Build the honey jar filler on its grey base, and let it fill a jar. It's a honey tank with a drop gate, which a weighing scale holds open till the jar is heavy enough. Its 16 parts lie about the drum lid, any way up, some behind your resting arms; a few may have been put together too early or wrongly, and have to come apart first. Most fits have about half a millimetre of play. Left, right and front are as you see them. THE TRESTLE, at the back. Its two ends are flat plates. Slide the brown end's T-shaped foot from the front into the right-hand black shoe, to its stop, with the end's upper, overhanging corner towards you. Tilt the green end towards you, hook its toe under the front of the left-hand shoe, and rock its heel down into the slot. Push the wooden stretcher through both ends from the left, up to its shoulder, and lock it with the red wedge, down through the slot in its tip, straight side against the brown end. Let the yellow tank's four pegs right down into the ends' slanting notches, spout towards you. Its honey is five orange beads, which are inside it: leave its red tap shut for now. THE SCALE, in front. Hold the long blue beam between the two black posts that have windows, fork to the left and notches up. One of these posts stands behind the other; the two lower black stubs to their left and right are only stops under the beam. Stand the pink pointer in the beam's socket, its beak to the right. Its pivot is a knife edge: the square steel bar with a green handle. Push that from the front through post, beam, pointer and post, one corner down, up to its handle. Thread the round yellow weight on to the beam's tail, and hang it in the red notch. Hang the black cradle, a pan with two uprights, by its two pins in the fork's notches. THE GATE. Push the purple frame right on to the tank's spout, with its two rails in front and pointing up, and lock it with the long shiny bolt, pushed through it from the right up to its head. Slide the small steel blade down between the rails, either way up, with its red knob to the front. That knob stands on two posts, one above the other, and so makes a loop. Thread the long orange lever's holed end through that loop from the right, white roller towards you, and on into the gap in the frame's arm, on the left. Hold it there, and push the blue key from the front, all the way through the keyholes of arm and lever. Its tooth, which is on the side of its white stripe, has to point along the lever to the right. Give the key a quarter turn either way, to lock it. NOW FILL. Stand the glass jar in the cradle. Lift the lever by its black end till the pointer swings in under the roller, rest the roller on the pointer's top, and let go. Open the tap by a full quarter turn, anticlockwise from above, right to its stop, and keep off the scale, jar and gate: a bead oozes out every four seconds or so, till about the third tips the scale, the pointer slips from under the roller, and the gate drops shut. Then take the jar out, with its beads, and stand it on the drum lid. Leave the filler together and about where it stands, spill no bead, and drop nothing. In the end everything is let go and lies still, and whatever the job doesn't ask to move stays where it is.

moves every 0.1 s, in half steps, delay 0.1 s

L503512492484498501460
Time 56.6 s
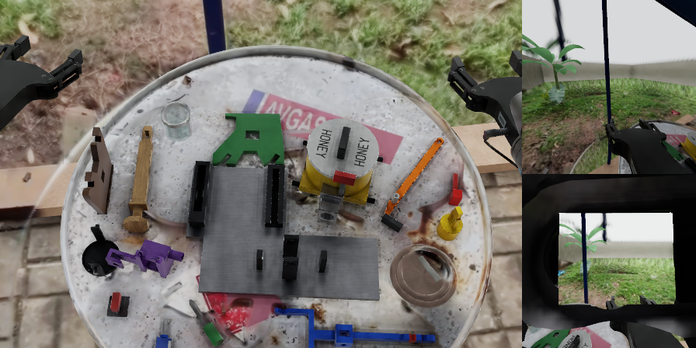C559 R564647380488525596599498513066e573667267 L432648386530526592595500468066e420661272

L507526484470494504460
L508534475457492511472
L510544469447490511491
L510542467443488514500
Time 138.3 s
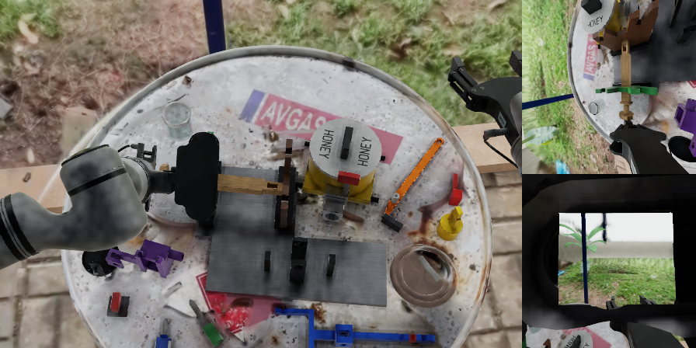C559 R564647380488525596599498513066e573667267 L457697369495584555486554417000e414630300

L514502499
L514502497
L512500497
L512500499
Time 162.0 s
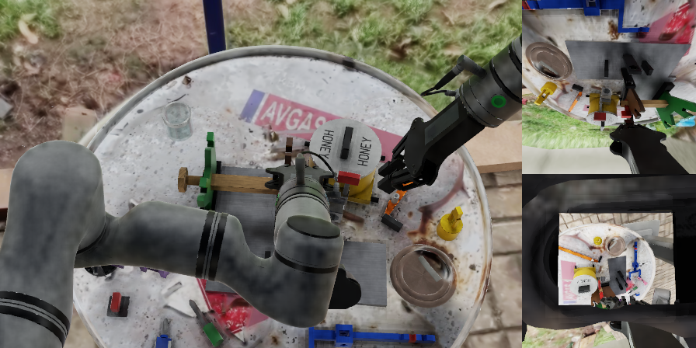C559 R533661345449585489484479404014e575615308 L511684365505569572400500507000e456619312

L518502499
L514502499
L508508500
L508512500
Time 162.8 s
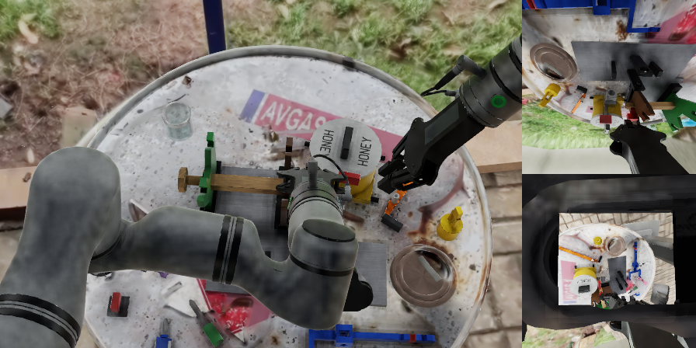C559 R533661345449585489484479404014e575615308 L514687365505569572400500508000e459620312

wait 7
L502480496498502502500
L502456494498504504500
L510452475491518513500
L513464455483532521500
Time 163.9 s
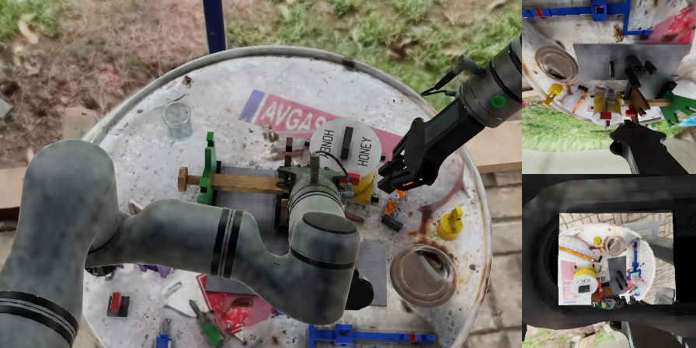C559 R533661345449585489484479404014e575615308 L515682362506573569401495515000e458616312

L522482435478548525500
L523498422474558530500
L527504416472562526500
L531504414471566524500
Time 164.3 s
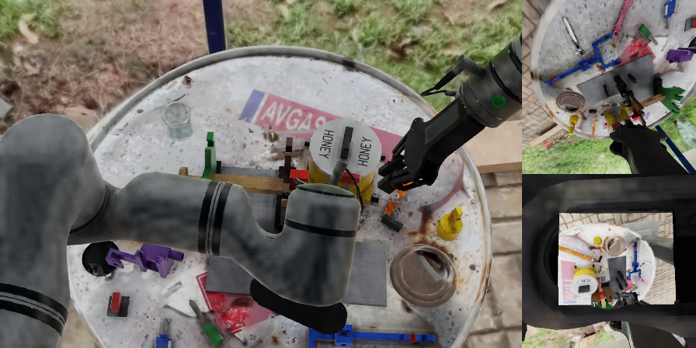C559 R533661345449585489484479404014e575615308 L519681345514586549419481556000e457609313

L529506414473568518500
L531506414475570514500
L527508414477570509500
L529508414476570505500
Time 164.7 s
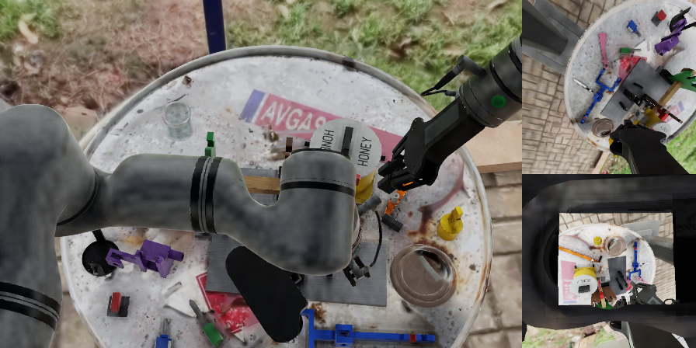C559 R533661345449585489484479404014e575615308 L524683329520595525457486589000e456607313

L527516422478562501500
L526520430482554499500
L521532455488532499500
L521538477494514498500e514538495
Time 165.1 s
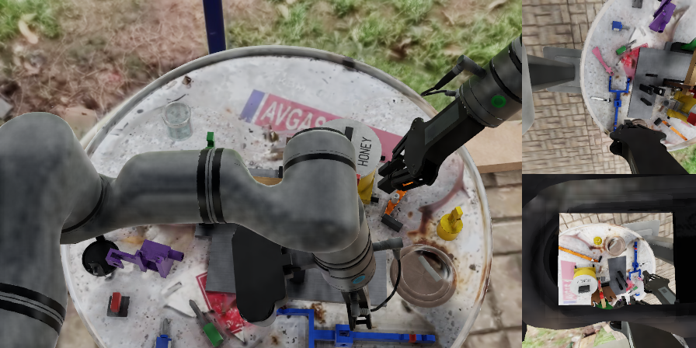C559 R533661345449585489484479404014e575615308 L530688313525597501501499600000e457611313

L511526489498506500500
L504506496
hold
L500498504
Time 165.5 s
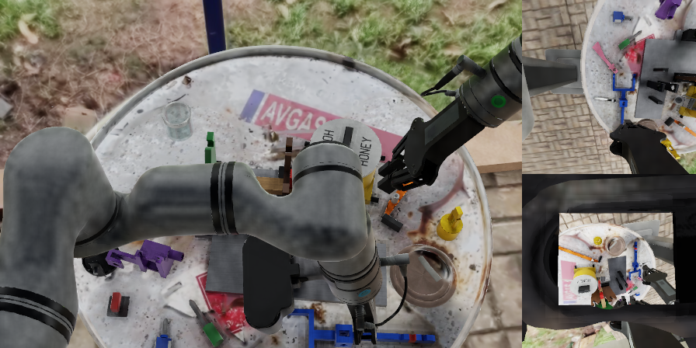C559 R533661345449585489484479404014e575615308 L531692312525597499504500600000e458615313

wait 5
L500510500500500498524
L500522500500500498524
L498540500500502500518
L500550498
L504554498
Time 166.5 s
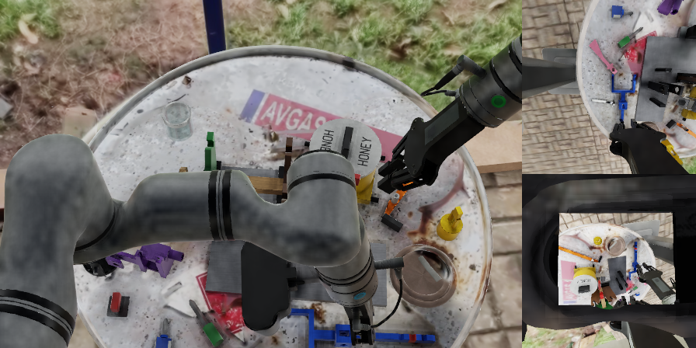C559 R533661345449585489484479404014e575615308 L531698313525597499504500600023e458619312

L510552495
L510542495
L510532493
L506518496
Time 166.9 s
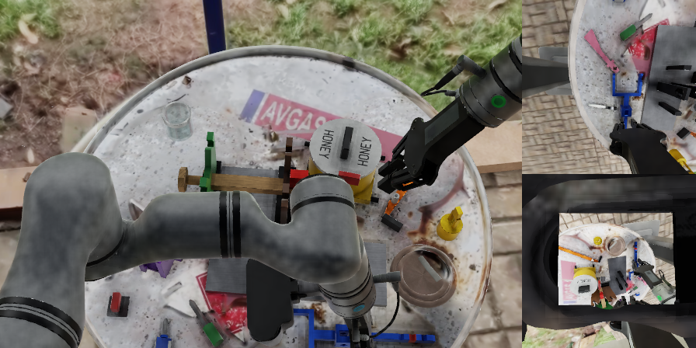C559 R533661345449585489484479404014e575615308 L532707313525597499504500600023e459623311

L502506496
hold
hold
L502502498500500500477
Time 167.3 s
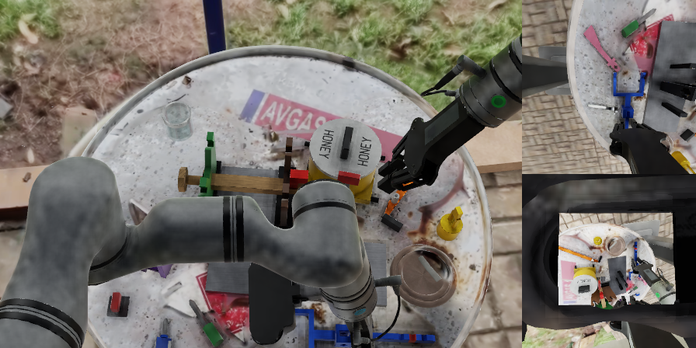C559 R533661345449585489484479404014e575615308 L532707312525597499504500600023e459624311

L502502498500500500477
L500502498500500500488
L500500500500500500493
L500500500500500500493
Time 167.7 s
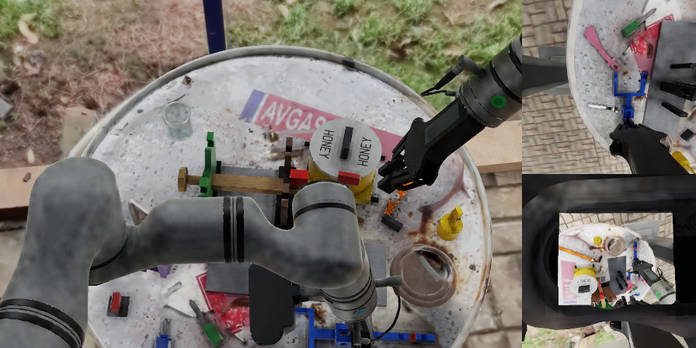C559 R533661345449585489484479404014e575615308 L533708312525597499504500600008e459623311

L500500500500500500493
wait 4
L500470500
L498438502
L493408516
L484394529
L466412558502504500493
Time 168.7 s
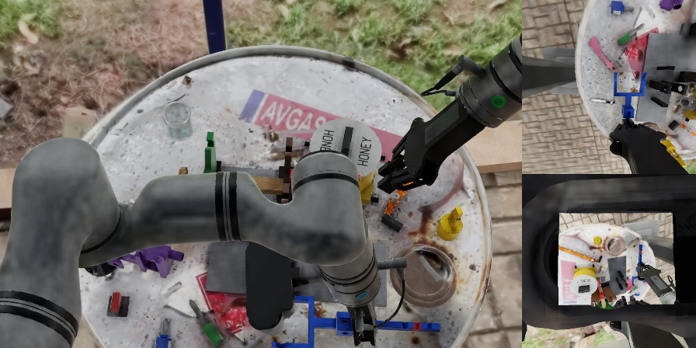C559 R533661345449585489484479404014e575615308 L531694314525597498504501600008e458617312

L449434583
L440468592498500502493
L443492586494502500493
L461520555488500501493
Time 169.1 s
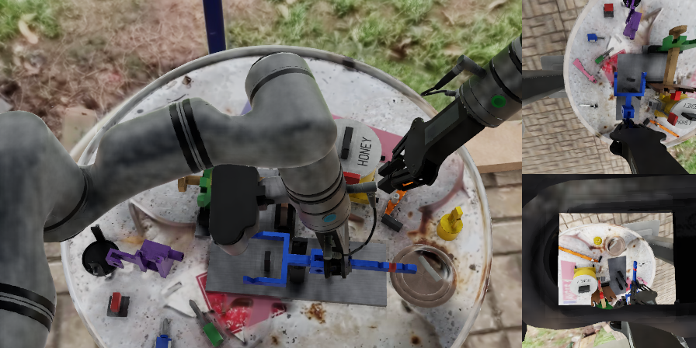C559 R533661345449585489484479404014e575615308 L522684330525597498509500600008e453610314

L482534525482498501493
L498522500488500501493
L504504494
L504498494
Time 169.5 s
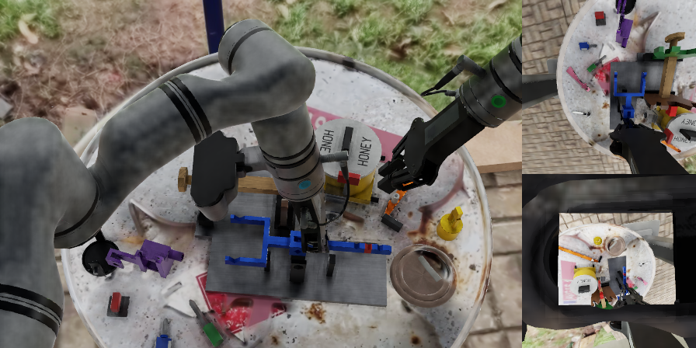C559 R533661345449585489484479404014e575615308 L517688336524597491508508599008e455612313

L502498496
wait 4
L500498498498500498493
L502498496
L500504498
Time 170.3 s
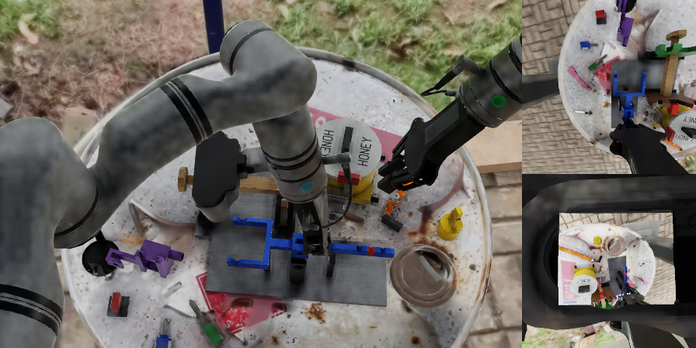C559 R533661345449585489484479404014e575615308 L518688335525596490509508599008e455612313

L498508500
L498510500
L500508500
L500506504
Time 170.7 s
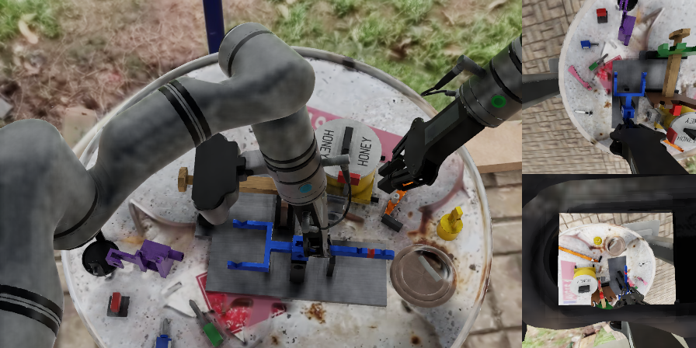C559 R533661345449585489484479404014e575615308 L518689335525596489509509599008e455613313

L499504508
L498504506504500500493
L500504502510500499493
L498508502512500499493
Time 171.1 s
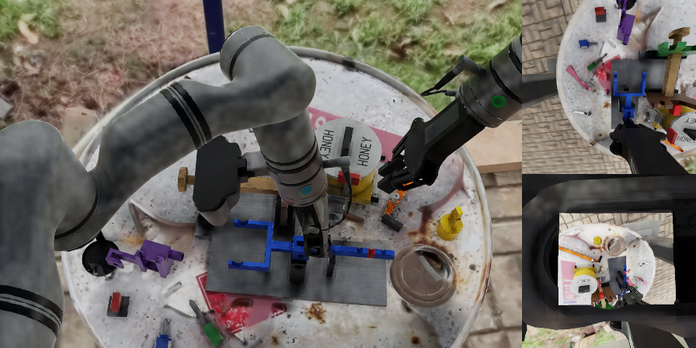C559 R533661345449585489484479404014e575615308 L519689335525596492509505599008e454613313

L496510500512500499493
L494506500506500500493
L496502500
L496502500
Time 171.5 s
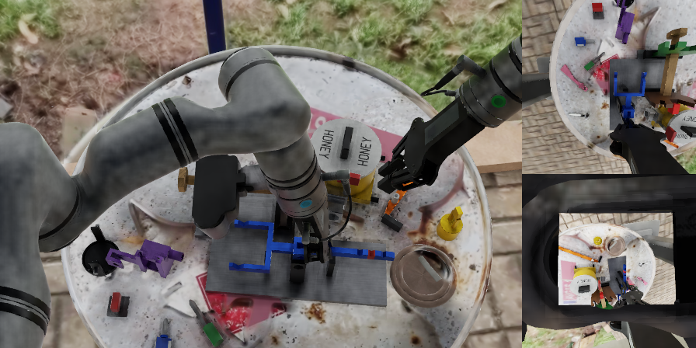C559 R533661345449585489484479404014e575615308 L518690335526597497509500600008e450614314

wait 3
L498506500500500498493
L498512500500500496493
L498516502500500494493
L498516502500500494493
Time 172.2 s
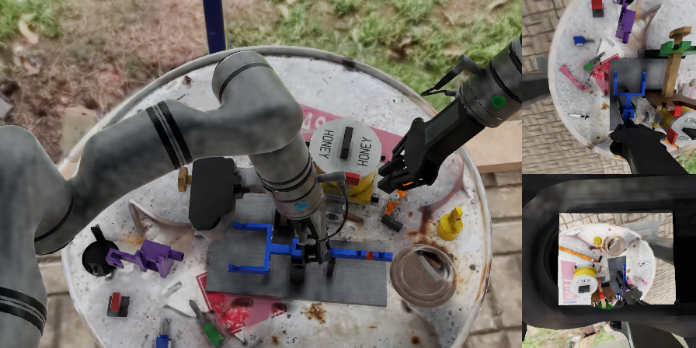C559 R533661345449585489484479404014e575615308 L518692335528596497509501600008e448616313

L498514502500498494493
L500514502502500494493
L500514500502500494493
L500508500
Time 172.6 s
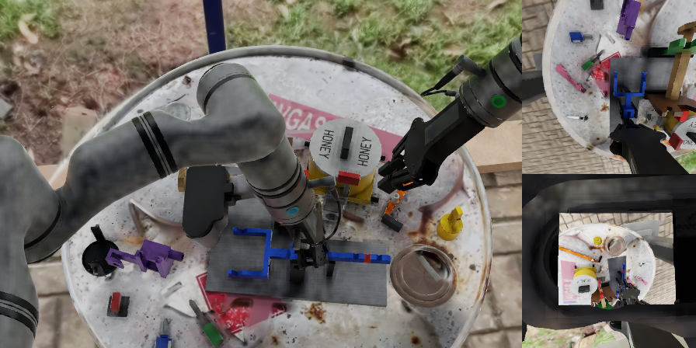C559 R533661345449585489484479404014e575615308 L518695335532595497509500600008e445619313

hold
hold
hold
L500500502500500500514
L500500502500500500511
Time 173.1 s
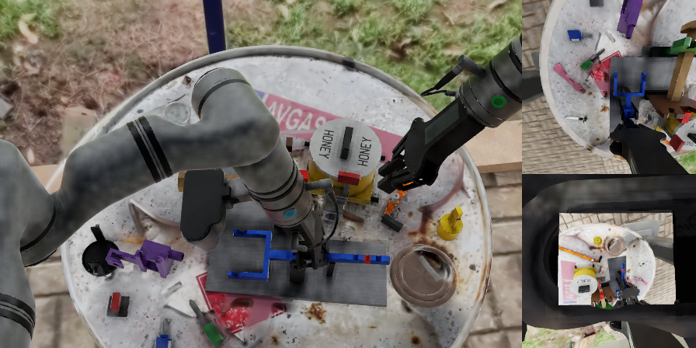C559 R533661345449585489484479404014e575615308 L518696335533594497509500600009e444619313

L500500500500500500508
hold
hold
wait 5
L490476499498498502510
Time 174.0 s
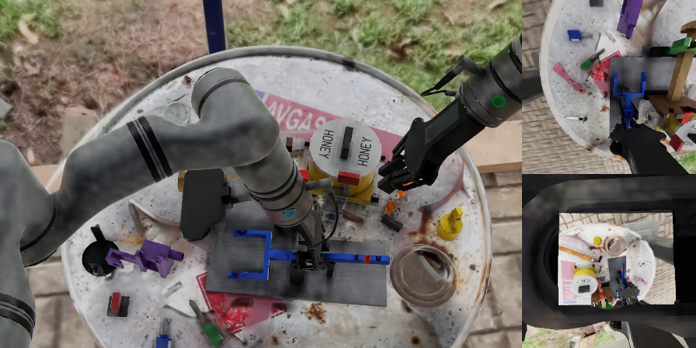C559 R533661345449585489484479404014e575615308 L518696335533594497509500600018e444618313

L480450495498494502510
L470448474497474510506
L461462452491458521500
L455480429490444529500
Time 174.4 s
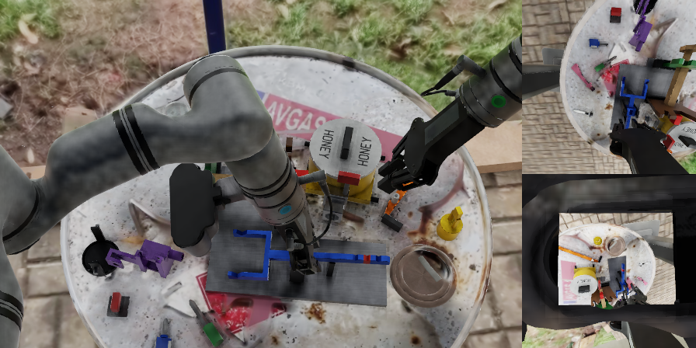C559 R533661345449585489484479404014e575615308 L512687329526597498489505599026e443613313

L453494415492430533500
L459506414496438530500
L463512424498444528500
L479528447499464518500e532520500
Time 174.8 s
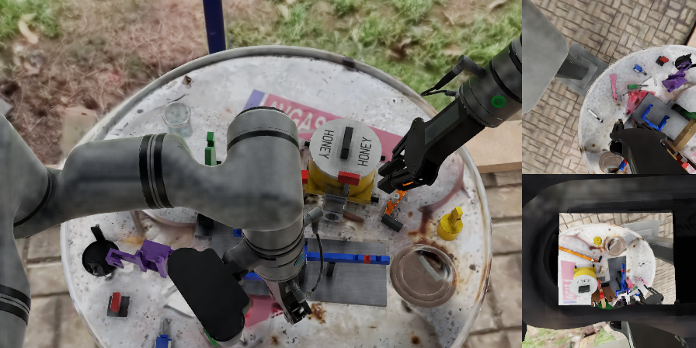C559 R533661345449585489484479404014e575615308 L503688312504600500439502579026e447610314

L490540471500486508500e518534499
L495528488500494504500
L500510496
hold
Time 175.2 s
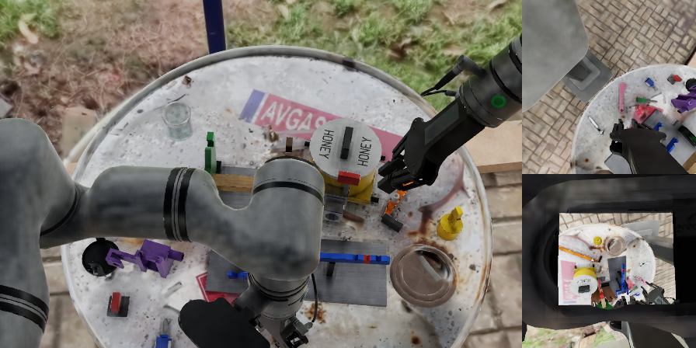C559 R533661345449585489484479404014e575615308 L501693308499600500434499575026e450613314

hold
hold
L498510498
L496522496
L491538491
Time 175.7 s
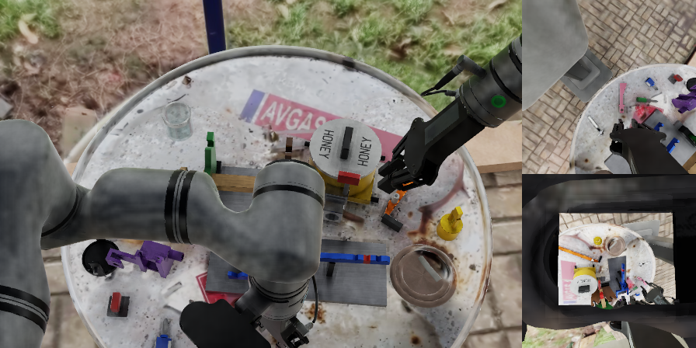C559 R533661345449585489484479404014e575615308 L501695308499600501434499575026e450614314

L489546489
L491550491
L498552494
L500542496
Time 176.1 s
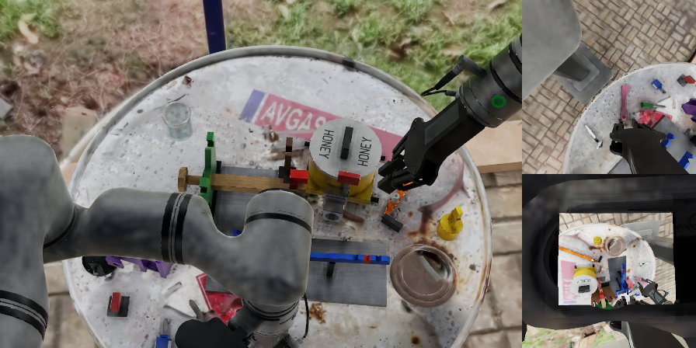C559 R533661345449585489484479404014e575615308 L499705307499600501434498575026e448619313

L502532498
L502516498
L500504498
hold
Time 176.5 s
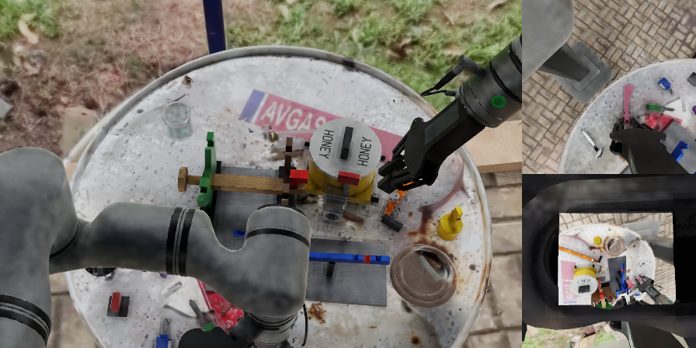C559 R533661345449585489484479404014e575615308 L499709307499600501434499575026e448622312

hold
L500500498498500498473
L500500498498500498473
L500500500500500500485
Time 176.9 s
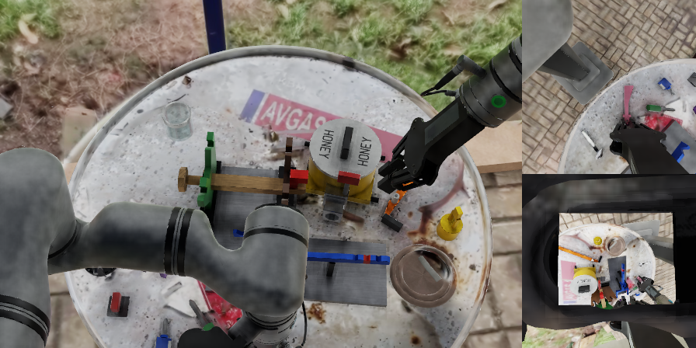C559 R533661345449585489484479404014e575615308 L499709307499600500434499575011e448622312

L502500500500500500490
L502500500500500500490
L500500500500500500490
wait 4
R496498500514480507505 L500474502502508500490
R494498502529458512505 L502448506502514498490
R492500500539442518500 L503440520510544497490
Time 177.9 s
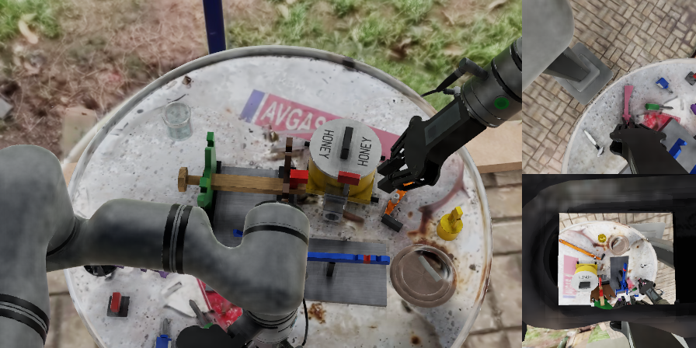C559 R532661345447584491501490401018e576616307 L500704307501600501438500579011e447619313

R490500501547430519500 L502442532516570497490
R490500501553424521500 L504444538520586497490
R488498501558424522500 L505448544524594497490
R490498501561426522500e525512490 L509448546526596500490
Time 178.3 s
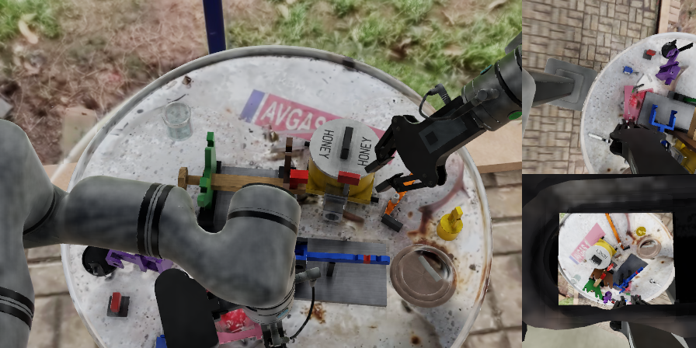C559 R530660345439579491553533422019e579618306 L501693313507599512499488599011e444611314

R490500501563424522500e525510490 L509448548530596504490
R490498501565426522500 L509448546532596506490e474472498
R490498501565430522500 L507448546535594508490e468476494
R490498499567430522500 L507448546535592514490
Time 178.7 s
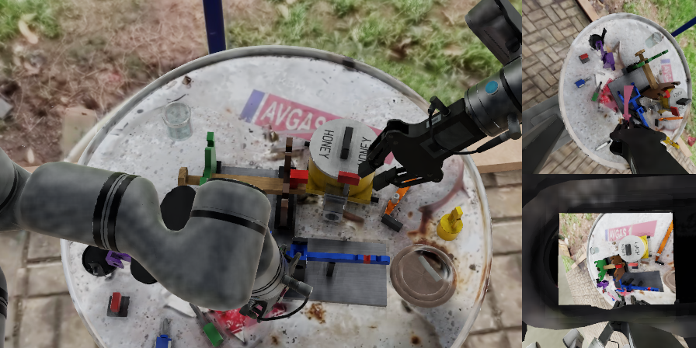C559 R528660345432573492573567489019e583620305 L503682322517595526567470568011e439604313

R488498501569432522500 L507448546537590516490
R488500501571434522500 L509448544539584518490
R488500499571436522500 L506452540537578518490
R488500499573438521500 L506462532531564516490
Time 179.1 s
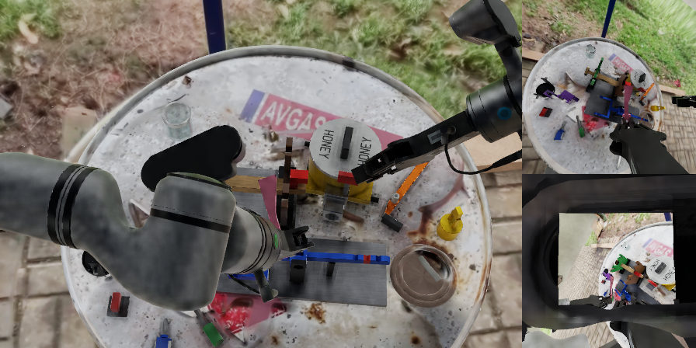C559 R525659345425565493548562561019e584624303 L505672330525589537596472502011e433598311

R488498501577440521500 L502470528525546512490
R490500501579442521500 L501484514512524507490
R488500501579442521500 L498494506
R488500501579446519500
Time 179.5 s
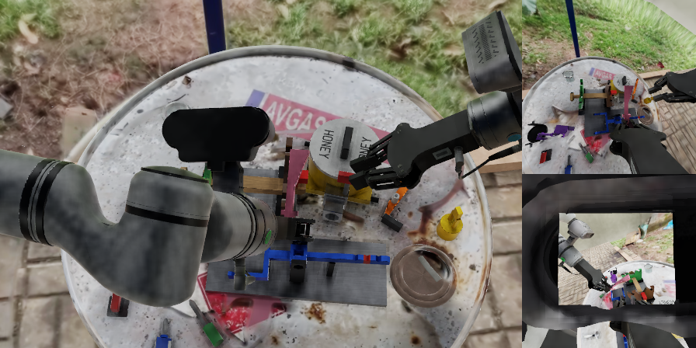C559 R523659346418557494502513599019e585627302 L505668334528587541596479480011e430595310

R488498501581448521500
R488498501583448521500
R488500501583452519500
R488498501587456519500e507518490
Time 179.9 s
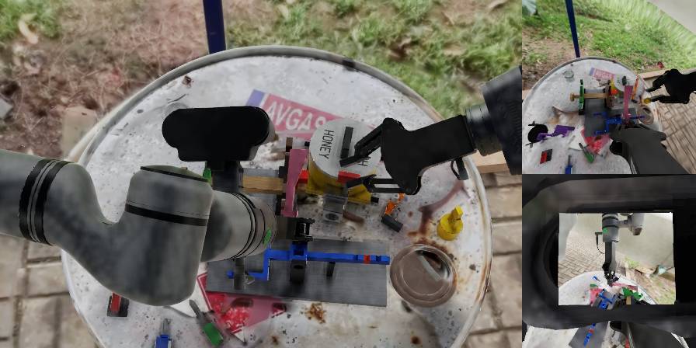C559 R521658346413549494466449579019e586630301 L505668334528587541596479480011e430595310

R488500501587456521500
R490500501587458519500
R488500501587462519500
R488498501585466519500
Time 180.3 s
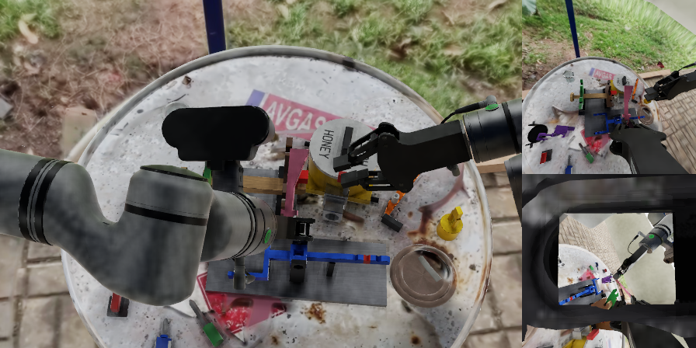C559 R518658346408540495460409513019e586633299 L505668334528587541596479480011e430595310

R490500501579470515500
R490498503563476512500
R492498502547482511500
R494496500522492507500
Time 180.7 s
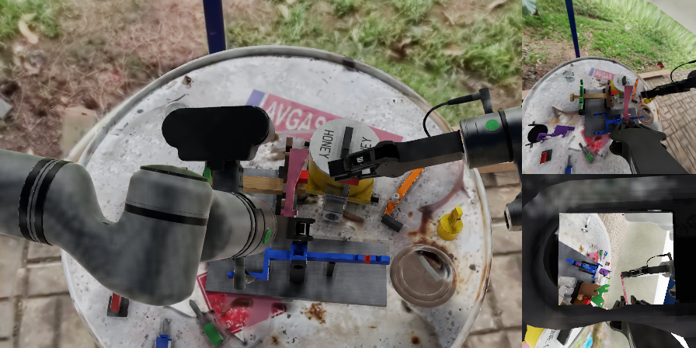C559 R517658347406533496471413460019e585634299 L505668334528587541596479480011e430595310

R496498500
R498498500
hold
hold
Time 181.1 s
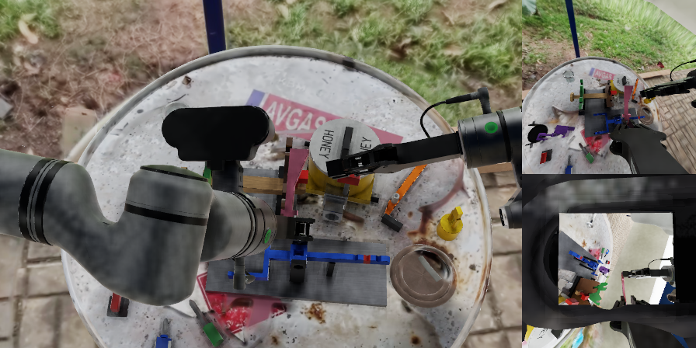C559 R516658347405532496472413459019e585635298 L505668334528587541596479480011e430595310

R492506495
R481510491
R469518486500498500500
R461522482
R455524485
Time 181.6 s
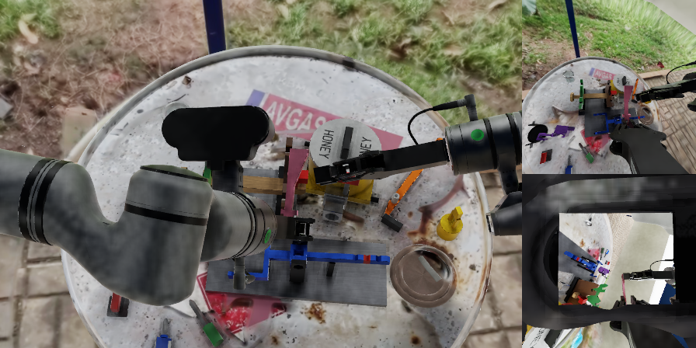C559 R511660344405532496472413459019e583640297 L505668334528587541596479480011e430595310

R453522489
R461516492
R470512496
R486508499
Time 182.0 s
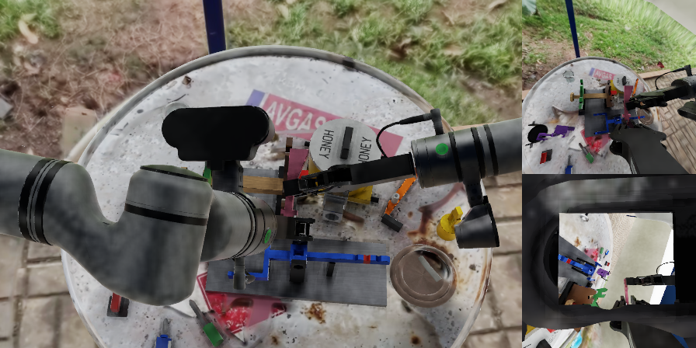C559 R503663343405532496473413459019e580644295 L505668334528587541596479480011e430595310

R496504498
hold
hold
R500502500500498500480
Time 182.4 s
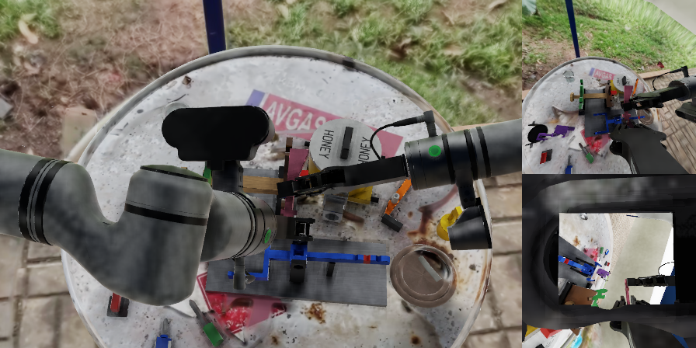C559 R503664343405532495473413459019e579645295 L505668334528587541596479480011e430595310

R500502500500498500480
R500500500500500498491
R500500500502500498495
R500500500502500500495
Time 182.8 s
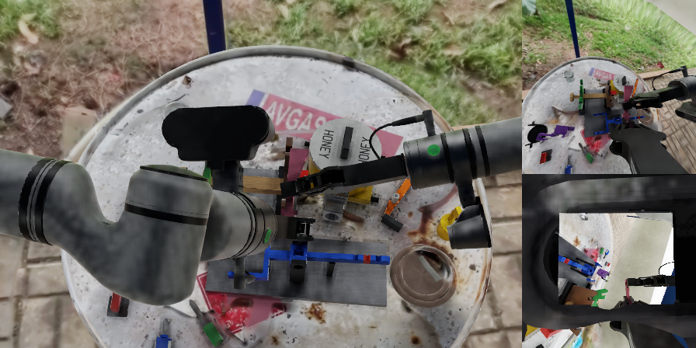C559 R502664343406533495472413459005e579644295 L505668334528587541596479480011e430595310

R500500500500500502495
hold
hold
hold
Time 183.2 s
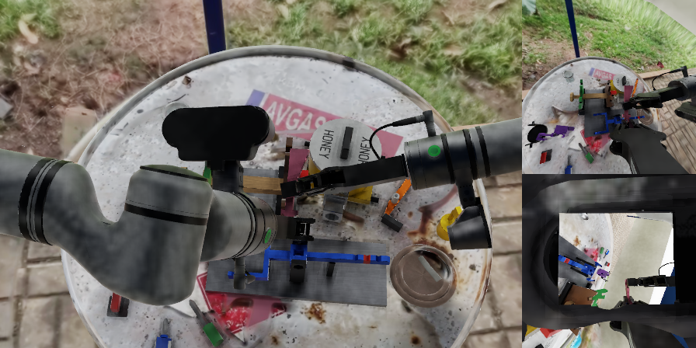C559 R502664343405532495473413458005e579645295 L505668334528587541596479480011e430595310

hold
L500500500500500500514
L500500500500500500510
L500500500500500500507
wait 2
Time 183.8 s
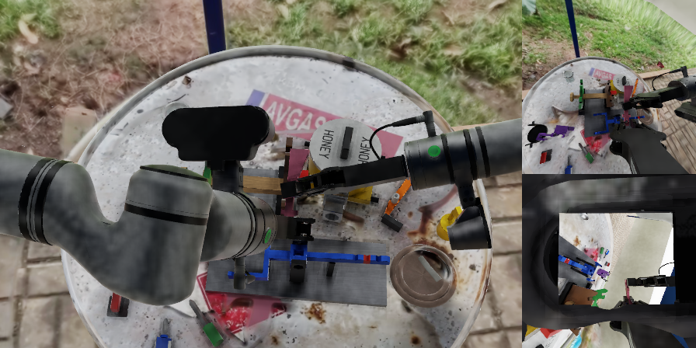C559 R503664343405532495473413459005e579645295 L505668334528587541596479480020e430595310

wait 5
L493482490
L487462481
L485452479
L485452481
R502506496522494501495 L489470489
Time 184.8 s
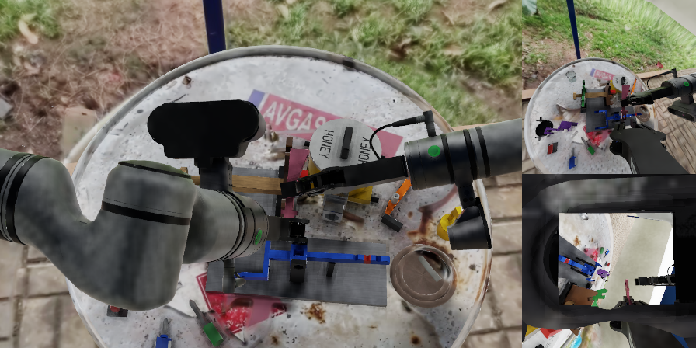C559 R503664343405532495473413459005e579646294 L503660329528587541596478480020e428590308

R501512492544490501495 L496490498
R503522486562486500495
R505526482576484499495
R507530480582482499495
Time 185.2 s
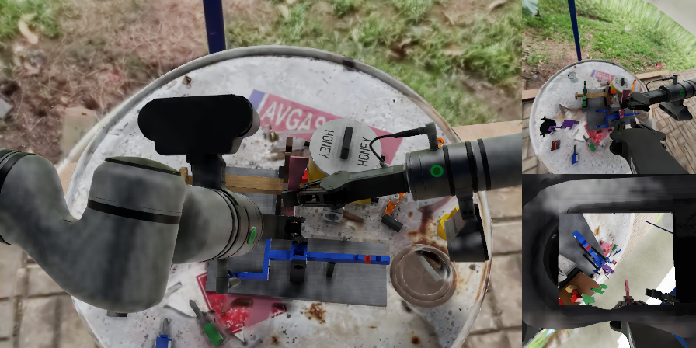C559 R503666341405533499479436426005e579650290 L502659329528587541596478480020e427588307

R507532480586480497495
R505538484566484492495
R503542486545488489495
R502544494515492485495
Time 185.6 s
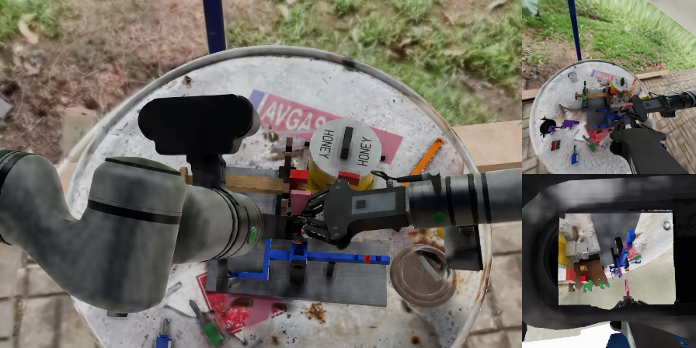C559 R504674337407536506490491401005e580657283 L502659329528587541596478480020e427588307

R500546500489498485495
R500526504491500491495
R500508502
hold
